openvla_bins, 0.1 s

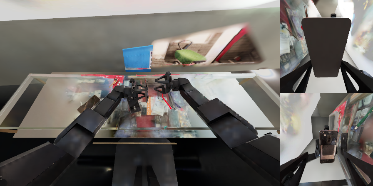R 107 -52 582, -100 2 7, 7 48 87, 95. L 37 -7 572, 100 1 5, 4 -53 -84, 73. Base. Camera 611, -2 -51 -86

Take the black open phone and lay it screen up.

138 128 127 133 136 125 245 130 130 130 128 119 133 81 128 128 128
